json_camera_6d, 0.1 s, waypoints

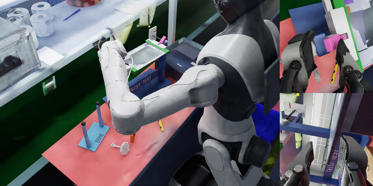R 363 -125 1575, -66 -59 47, 5 59 81, 34. L -119 -145 1296, -4 6 100, 84 -53 7, 27. Camera 1140, 0 -72 -69
{"right": {"position": [0.363, -0.125, 1.575], "rotation": [0.751, -0.556, 0.355, 0.054, 0.589, 0.806], "gripper": 0.034}, "left": {"position": [-0.119, -0.145, 1.296], "rotation": [-0.535, -0.844, 0.027, 0.844, -0.533, 0.068], "gripper": 0.027}}

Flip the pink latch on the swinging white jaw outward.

{"right": {"position": [0.366, -0.131, 1.570], "rotation": [0.753, -0.598, 0.274, 0.101, 0.517, 0.850], "gripper": 0.034}, "left": {"position": [-0.122, -0.140, 1.297], "rotation": [-0.540, -0.841, 0.032, 0.840, -0.536, 0.080], "gripper": 0.027}}
